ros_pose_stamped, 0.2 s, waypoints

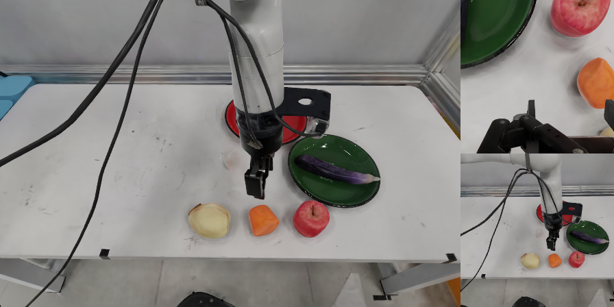R 418 -89 91, -3 -17 -98, -98 -21 7, 74. Camera 151 -165 526, 53 32 -78, 51 -86 0
pose: {position: {x: 0.4184, y: -0.0888, z: 0.0907}, orientation: {x: 0.776, y: -0.625, z: 0.042, w: 0.078}}
gripper: {position: 0.0736}

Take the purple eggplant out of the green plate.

pose: {position: {x: 0.4465, y: -0.1116, z: 0.0906}, orientation: {x: 0.771, y: -0.633, z: 0.034, w: 0.063}}
gripper: {position: 0.0699}
